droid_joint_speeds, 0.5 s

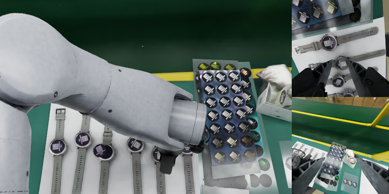R joints -30 19 35 -135 118 50 -20, 356 -294 338, 56 16 -81, 27 -96 0, 82. L joints -6 -92 46 -97 -79 43 -9, 276 -36 38, -1 1 -100, -97 25 1, 39. Camera 108 23 847, 37 -2 -93, -5 -100 0

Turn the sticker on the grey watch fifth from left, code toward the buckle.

[0.00, 0.00, 0.00, 0.00, 0.00, 0.00, 0.00, 0.01, -0.05, -0.01, 0.09, -0.06, -0.06, -0.09, 0.05, 0.53]
